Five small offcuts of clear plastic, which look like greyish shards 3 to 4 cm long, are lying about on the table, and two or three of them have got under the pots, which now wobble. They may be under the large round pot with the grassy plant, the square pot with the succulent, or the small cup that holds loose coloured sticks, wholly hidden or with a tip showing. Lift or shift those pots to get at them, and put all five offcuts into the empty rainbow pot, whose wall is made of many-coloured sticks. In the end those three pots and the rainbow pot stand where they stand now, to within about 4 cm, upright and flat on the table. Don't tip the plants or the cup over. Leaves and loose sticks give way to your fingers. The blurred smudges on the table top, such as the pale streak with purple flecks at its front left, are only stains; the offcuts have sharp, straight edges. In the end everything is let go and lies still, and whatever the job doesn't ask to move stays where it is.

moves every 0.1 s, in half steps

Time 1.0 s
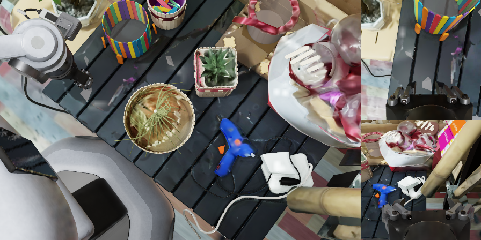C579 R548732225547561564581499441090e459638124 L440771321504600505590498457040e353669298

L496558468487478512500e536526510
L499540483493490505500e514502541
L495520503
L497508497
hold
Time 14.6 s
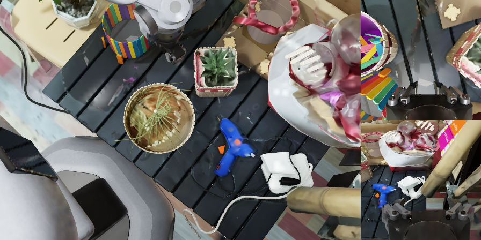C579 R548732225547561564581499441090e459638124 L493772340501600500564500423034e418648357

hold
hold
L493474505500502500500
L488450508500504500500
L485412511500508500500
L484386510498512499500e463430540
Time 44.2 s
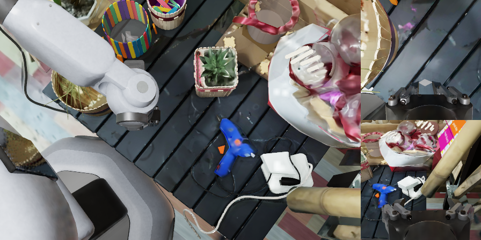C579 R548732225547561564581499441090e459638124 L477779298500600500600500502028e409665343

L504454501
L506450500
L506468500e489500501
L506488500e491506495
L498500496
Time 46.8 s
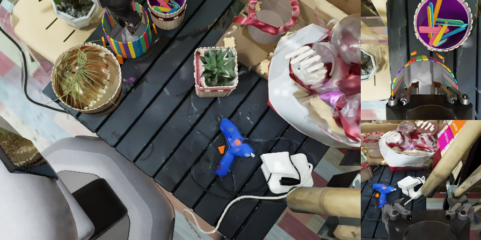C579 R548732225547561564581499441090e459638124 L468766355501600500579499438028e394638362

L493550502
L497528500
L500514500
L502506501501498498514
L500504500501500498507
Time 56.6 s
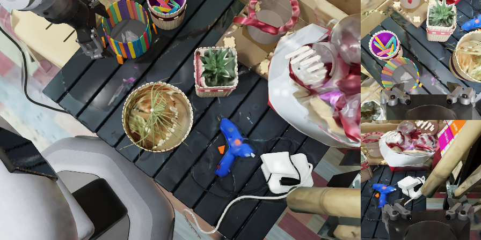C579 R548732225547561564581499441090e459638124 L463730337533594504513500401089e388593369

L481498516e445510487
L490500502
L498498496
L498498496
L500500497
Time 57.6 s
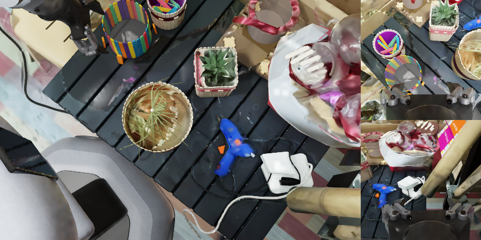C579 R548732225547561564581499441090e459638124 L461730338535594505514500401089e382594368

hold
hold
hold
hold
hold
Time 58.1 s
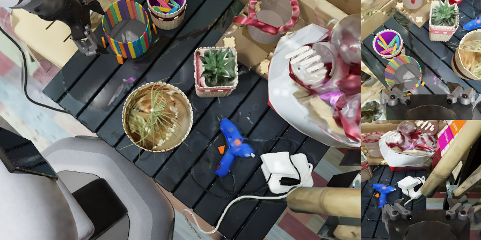C579 R548732225547561564581499441090e459638124 L461730338535594505514500401089e382594368

done
